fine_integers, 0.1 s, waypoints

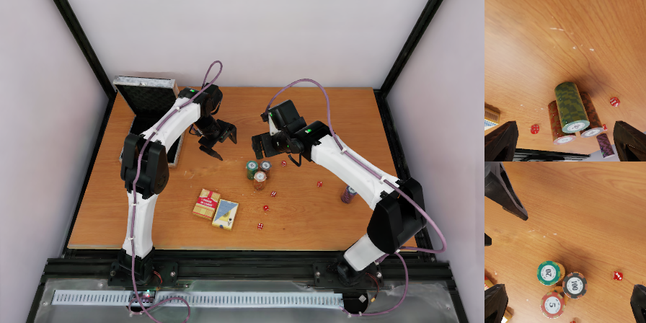R 348 -71 198, 51 31 -80, 39 -91 -11, 89. L 382 62 111, -10 -42 -90, 76 -61 21, 70. Camera -178 1 952, 52 1 -85, 0 -100 -1
34761,-7086,19756,-27362,-5108,-8652,8900,38194,6197,11097,25107,11426,-3831,7026

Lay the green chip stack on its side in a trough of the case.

34764,-7085,19761,-27360,-5108,-8654,8900,37147,3542,10612,24068,12688,-6495,6990
